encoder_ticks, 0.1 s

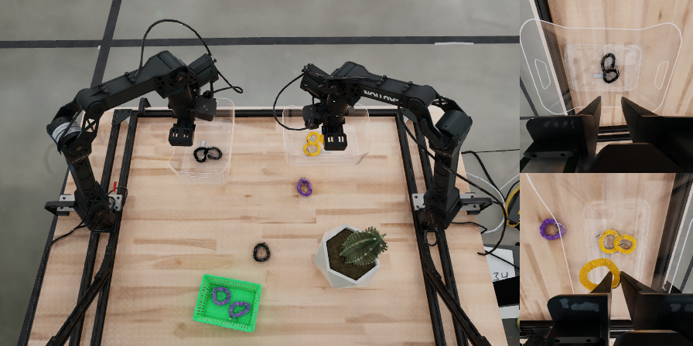R joints -41 114 90 -66 0 -42, 247 -186 99, 0 1 -100, 100 0 0, 12. L joints 44 107 92 -77 0 45, 232 213 153, -2 2 -100, -100 4 2, 29. Camera -298 -3 1024, 41 2 -91, 0 -100 -2
1584,3344,3067,1295,2051,1576,12,2543,3270,3095,1177,2048,2558,29

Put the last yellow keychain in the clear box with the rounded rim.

1560,3368,3034,1336,2064,1552,0,2543,3270,3095,1177,2048,2558,30
